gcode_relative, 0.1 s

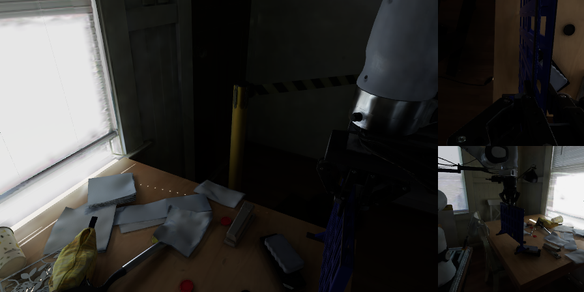R 363 190 306, 1 -1 -100, 94 34 0, 18. Camera 286 593 643, 59 -62 -52, -72 -69 2

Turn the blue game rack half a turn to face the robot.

G91 G1 X-0.1 Y-0.1 Z-0.3 A0.0 B0.0 C0.0 S0.0
